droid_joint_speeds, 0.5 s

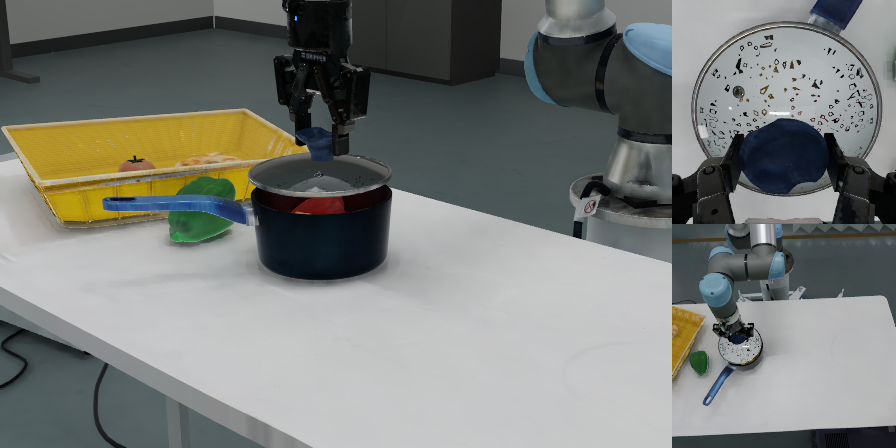R joints 121 -103 -101 -66 90 2, 547 171 148, 0 0 -100, 47 -88 0, 63. Camera 835 1411 479, -23 -92 -32, -97 24 -1

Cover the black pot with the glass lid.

[0.00, -0.01, -0.02, 0.04, 0.00, 0.00, 0.75]
